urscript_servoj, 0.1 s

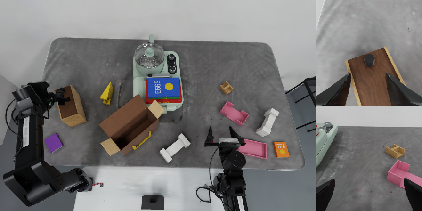R joints 2 0 0 -12 -1 0, 242 -299 127, 97 2 -26, 2 -100 1, 86. L joints 29 80 58 -23 20 19, 370 444 166, 71 4 -70, 5 -100 -1, 42. Camera 4 11 941, 39 -3 -92, 2 -100 4
servoj([0.0359, -0.0053, -0.0006, -0.2050, -0.0129, 0.0059]) # right
rq_move(0) # right
servoj([0.5003, 1.4025, 1.0121, -0.4035, 0.3428, 0.3308]) # left
rq_move(132) # left

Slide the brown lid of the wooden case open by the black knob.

servoj([0.4877, 1.4377, 1.0163, -0.3722, 0.3347, 0.3229]) # left
rq_move(136) # left
